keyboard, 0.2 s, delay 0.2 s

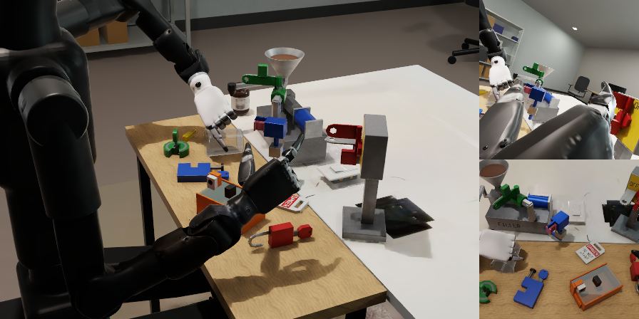R 67 546 1067, 15 -32 94, 90 -35 -27, 97, tips 18 62 173, 19 170 183, 6 91 124, -9 97 116, -31 110 118. L -44 726 1431, 37 93 10, 24 1 -97, 89, tips -15 73 164, -15 175 167, -3 111 116, 11 112 111, 34 113 109. Camera 768, 0 48 88, 100 0 0

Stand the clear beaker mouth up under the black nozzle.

L> r1 w1 i1 x64
